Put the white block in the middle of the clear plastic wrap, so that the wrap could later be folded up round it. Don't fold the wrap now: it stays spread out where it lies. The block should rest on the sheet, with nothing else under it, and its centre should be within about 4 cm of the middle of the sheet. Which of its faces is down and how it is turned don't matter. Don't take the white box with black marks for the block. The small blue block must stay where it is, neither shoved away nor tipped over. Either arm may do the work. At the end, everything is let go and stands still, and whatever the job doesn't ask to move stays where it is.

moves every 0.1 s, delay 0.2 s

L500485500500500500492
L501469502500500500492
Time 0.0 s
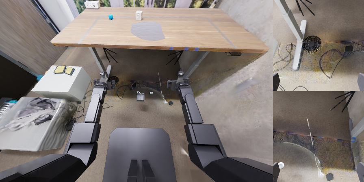C560 R575629348511553584598481499099e579605230 L437630350492554584599515500099e430605233

L501446505500501500500
L501436507499502499500
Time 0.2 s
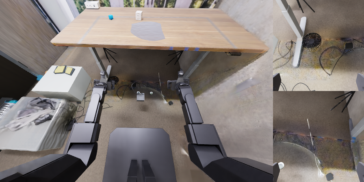C560 R575629348511553584598481499099e579605230 L437631349491557582599515500096e430605233

L497424512501502499500
L493421511501501500500
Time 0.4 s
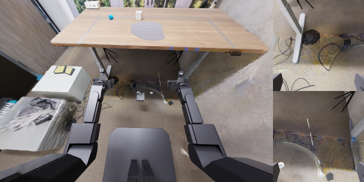C560 R575629348511553584598481499099e579605230 L439623347493562578599514498091e429605234

L495424509501501499500
L497427508500502499500
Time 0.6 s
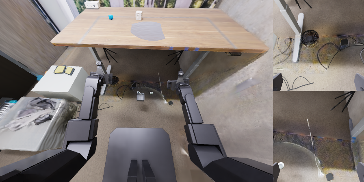C560 R575629348511553584598481499099e579605230 L439611349494565576599512497091e428604239

L497428508499502500500
L496428510500501500500
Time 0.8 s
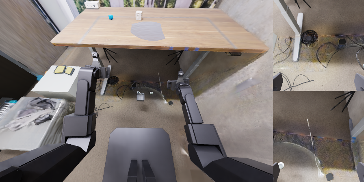C560 R575629348511553584598481499099e579605230 L439599349496568573599510496091e426602246

L502430513500501500500
L507433516499501499500
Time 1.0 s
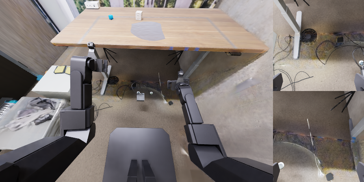C560 R575629348511553584598481499099e579605230 L439587350497571570599509494091e424599254

L512439521498504505500
L509446524496502509500
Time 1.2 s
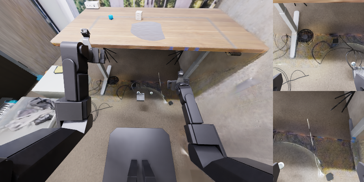C560 R575629348511553584598481499099e579605230 L442574353503573569600501495091e416589264

L519461527497502506500
L524479527496502503500
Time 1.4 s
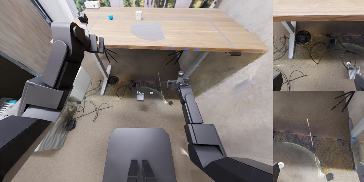C560 R575629348511553584598481499099e579605230 L443566355503574567600502493091e399572273

L523493524493501500500e513464530
L515493517497500501500
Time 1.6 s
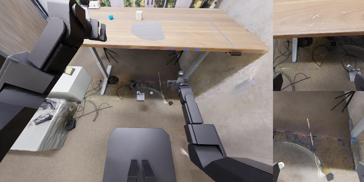C560 R575629348511553584598481499099e579605230 L449554361502575566599506491091e396552286

L515489520499500500500
L521497523496500499500e518479522
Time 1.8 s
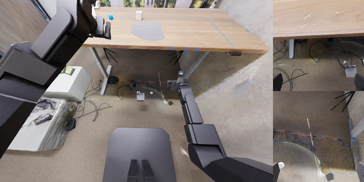C560 R575629348511553584598481499099e579605230 L453553365502578563599505490091e398547291

L528494529496500499500e524471528
L516489520
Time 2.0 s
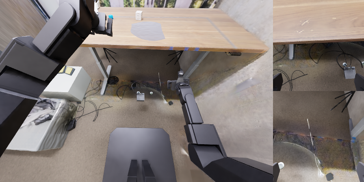C560 R575629348511553584598481499099e579605230 L455552367502578562599505490091e399545293

L515497519497500500500
L519502523496500500500
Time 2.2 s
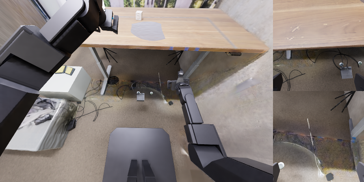C560 R575629348511553584598481499099e579605230 L462551372504580560599504489091e405539299

L529500529496500499500e529474522
L521496519e518471516
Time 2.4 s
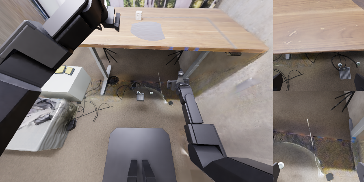C560 R575629348511553584598481499099e579605230 L464551376504581558599504489091e408537301

L511493520499499502500
L514498521497499500500
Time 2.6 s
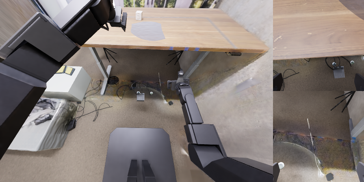C560 R575629348511553584598481499099e579605230 L472552380506583555599501487091e414533305

L520499522496499499500
L521497518497501499500e523478512
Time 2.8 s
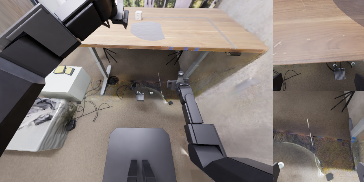C560 R575629348511553584598481499099e579605230 L473551383505584555599502488091e417530307

L508496512e511477506
L498494512500498503500
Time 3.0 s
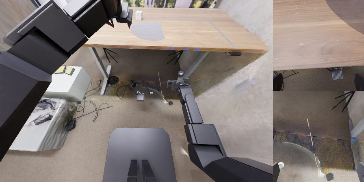C560 R575629348511553584598481499099e579605230 L479552386508585552599500486091e422528309

L503497511
L508499510
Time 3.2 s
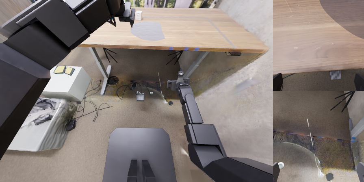C560 R575629348511553584598481499099e579605230 L480552388507586551599501486091e424524311

L510497507499500499500
L507496507e509483503
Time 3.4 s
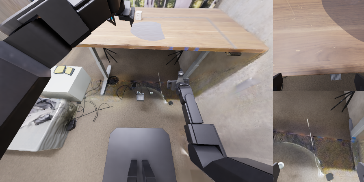C560 R575629348511553584598481499099e579605230 L480552390506586551599501487091e426523311

L505494508e508481503
L502492509501500503500
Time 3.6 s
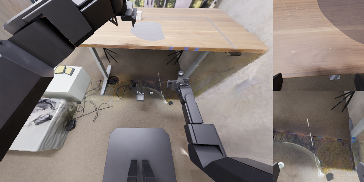C560 R575629348511553584598481499099e579605230 L483553391508587549599499487091e428522312

L505496508
L504497505
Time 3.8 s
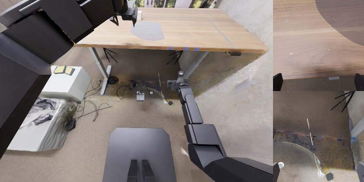C560 R575629348511553584598481499099e579605230 L483552392507587550599500487091e429519312

L502497502
L500496502
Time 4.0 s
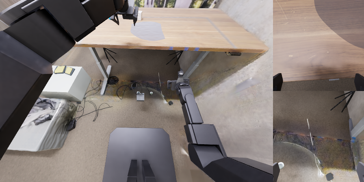C560 R575629348511553584598481499099e579605230 L484552393507587549599500486091e431519313

L500496502
L500496502
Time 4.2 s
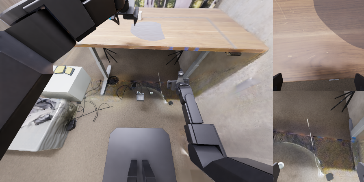C560 R575629348511553584598481499099e579605230 L485552393507587549599500486091e431519313

L500496501
L501496501
L501498501
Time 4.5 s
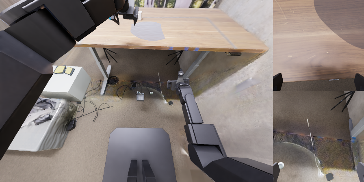C560 R575629348511553584598481499099e579605230 L484552393507587549599500487091e431519313

hold
hold
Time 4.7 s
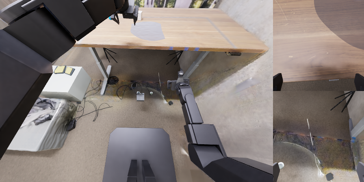C560 R575629348511553584598481499099e579605230 L484551394506587550599500487091e431518313

B505499500
B510498500
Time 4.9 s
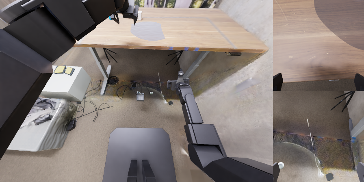C560 R575629348511553584598481499099e579605230 L485551394506587550599500487091e431518313

B514497500
B518495500
B520494500
B521494500
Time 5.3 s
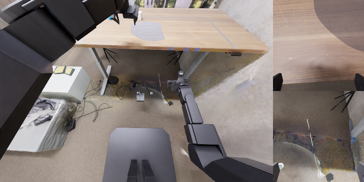C560 R575629348511553584598481499099e579605230 L485551394507587550599500487091e431518313

B521494500
B521494500
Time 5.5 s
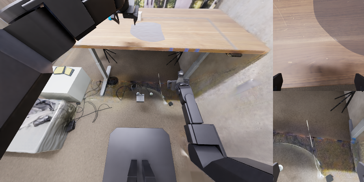C560 R575629348511553584598481499099e579605230 L485551394506587550599500487091e431518313

B521494500
B521494500
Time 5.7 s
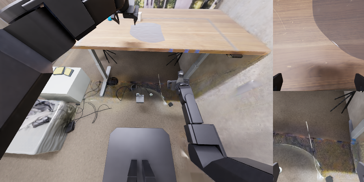C560 R575629348511553584598481499099e579605230 L485551394507587550599500487091e431518313

B520495500
B520495500
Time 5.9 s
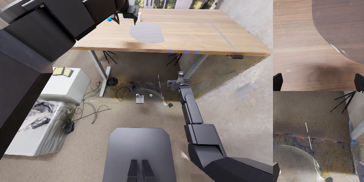C560 R575629348511553584598481499099e579605230 L485551394507587550599500487091e431518313

B520495500
B520494500
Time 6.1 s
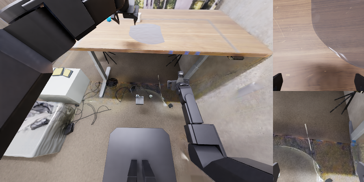C560 R575629348511553584598481499099e579605230 L485551394507587550599500487091e431518313

B521494500
B521494500
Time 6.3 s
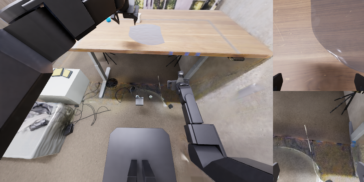C560 R575629348511553584598481499099e579605230 L485551394507587550599500487091e431518313

B521494500
B521494500
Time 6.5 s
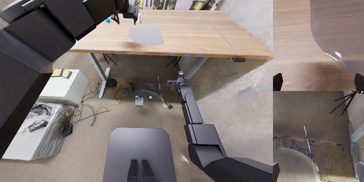C560 R575629348511553584598481499099e579605230 L485551394507587550599500487091e431518313

B521494500
B520494500
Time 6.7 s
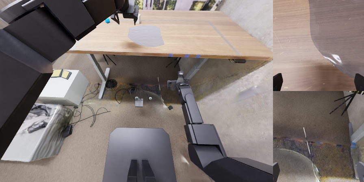C560 R575629348511553584598481499099e579605230 L485551394507587550599500487091e431518313

B520494500
B520494500
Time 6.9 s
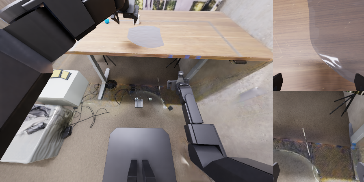C560 R575629348511553584598481499099e579605230 L485551394507587550599500487091e431518313

B520495500
B521495500
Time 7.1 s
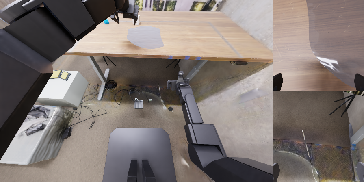C560 R575629348511553584598481499099e579605230 L485551394507587550599500487091e431518313

B521495500
B521494500
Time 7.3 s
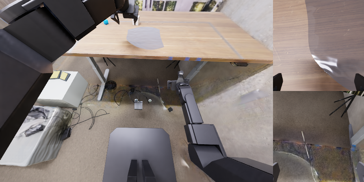C560 R575629348511553584598481499099e579605230 L485551394507587550599500487091e431518313

B521494500
B521494500
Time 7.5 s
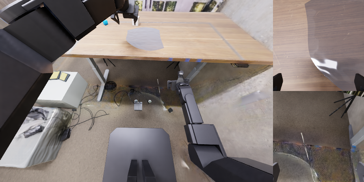C560 R575629348511553584598481499099e579605230 L485551394507587550599500487091e431518313

B520494500
B520494500
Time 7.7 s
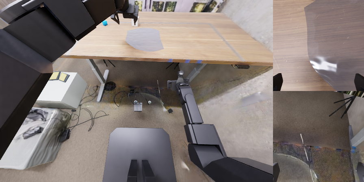C560 R575629348511553584598481499099e579605230 L485551394507587550599500487091e431518313

B520494500
B520494500
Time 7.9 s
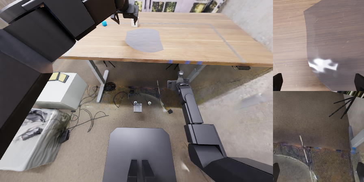C560 R575629348511553584598481499099e579605230 L485551394507587550599500487091e431518313

B521494500
B521495500
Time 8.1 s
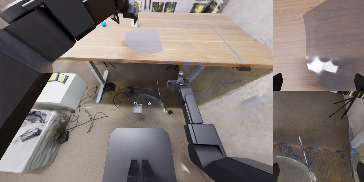C560 R575629348511553584598481499099e579605230 L485551394507587550599500487091e431518313

B521495500
B521495500
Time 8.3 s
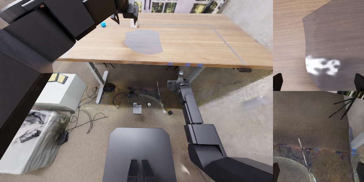C560 R575629348511553584598481499099e579605230 L485551394507587550599500487091e431518313

B521494500
B520494500
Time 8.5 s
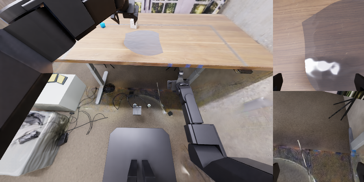C560 R575629348511553584598481499099e579605230 L485551394507587550599500487091e431518313

B520494500
B520494500
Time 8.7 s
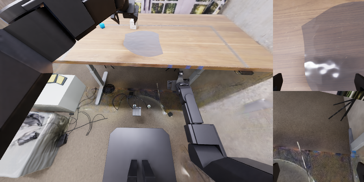C560 R575629348511553584598481499099e579605230 L485551394507587550599500487091e431518313

B520494500
B521494500
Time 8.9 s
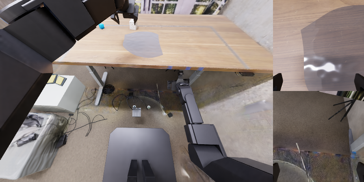C560 R575629348511553584598481499099e579605230 L485551394507587550599500487091e431518313

B521494500
B521494500
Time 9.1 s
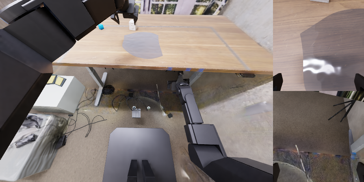C560 R575629348511553584598481499099e579605230 L485551394507587550599500487091e431518313

B521494500
B521494500
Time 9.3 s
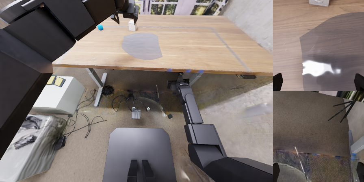C560 R575629348511553584598481499099e579605230 L485551394507587550599500487091e431518313

B520495500
B520495500
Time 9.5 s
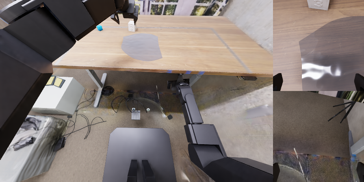C560 R575629348511553584598481499099e579605230 L485551394507587550599500487091e431518313

B520495500
B520494500
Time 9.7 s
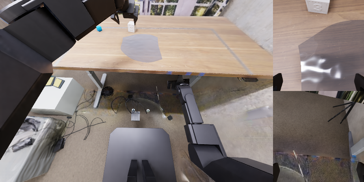C560 R575629348511553584598481499099e579605230 L485551394507587550599500487091e431518313

B521494500
B521494500
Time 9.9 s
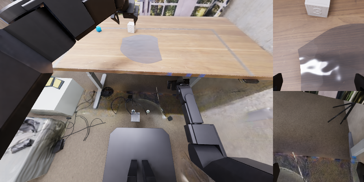C560 R575629348511553584598481499099e579605230 L485551394507587550599500487091e431518313

B521494500
B521494500
